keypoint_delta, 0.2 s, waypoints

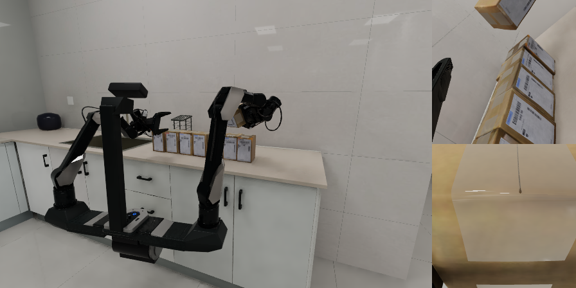R 115 101 1074, -50 10 86, 37 92 11, 83. L -266 138 1168, 94 -21 -27, -3 73 -68, 105. Camera 371, 0 22 97, 100 0 0

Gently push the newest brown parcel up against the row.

R481494518496520494471487485 L497511523504514505498492492
